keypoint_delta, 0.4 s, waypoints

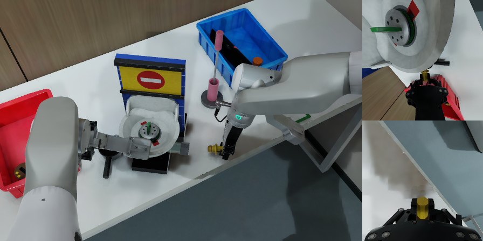R 110 789 456, -15 99 0, -15 -2 -99, 15. L -205 756 454, -2 88 47, -12 47 -88, 16. Camera 830, 0 83 56, 100 0 0

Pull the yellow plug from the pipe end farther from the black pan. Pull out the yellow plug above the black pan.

R496516511506501490510502520 L490488484497492513493507486
